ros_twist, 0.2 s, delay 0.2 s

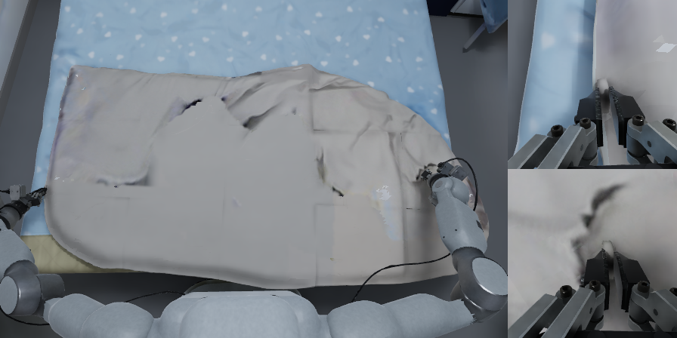R 478 -724 100, 37 -27 -89, -62 -78 -2, 10. L 434 750 60, 60 -5 -80, 6 -99 11, 9. Camera 145 -1 1367, 27 -4 -96, -1 -100 4

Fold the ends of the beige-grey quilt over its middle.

right_twist: {linear: {x: 0.001, y: -0.001, z: -0.003}, angular: {x: 0.00, y: 0.00, z: 0.00}}
right_gripper: {position: 0.000}
left_twist: {linear: {x: -0.001, y: 0.002, z: -0.001}, angular: {x: 0.00, y: 0.00, z: 0.00}}
left_gripper: {position: 0.000}
